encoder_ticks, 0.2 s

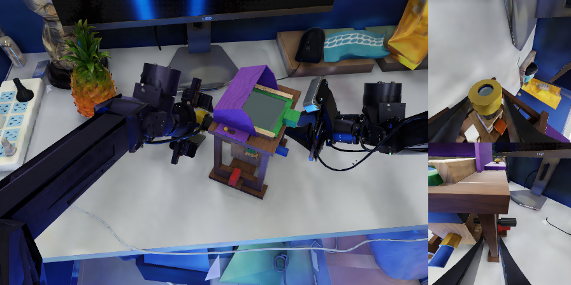R joints -15 118 61 17 -61 -37, 470 -270 73, 58 74 -34, 79 -62 -1, 24. L joints -36 146 128 -27 13 -85, 518 -109 71, 41 -59 -70, 56 -44 70, 54. Camera 71 -12 607, 59 -15 -80, -25 -97 0
1882,3388,2743,2246,1359,1629,24,1635,3709,3510,1741,2195,1075,54

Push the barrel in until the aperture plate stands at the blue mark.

1881,3390,2740,2256,1372,1629,26,1632,3711,3514,1741,2205,1075,56
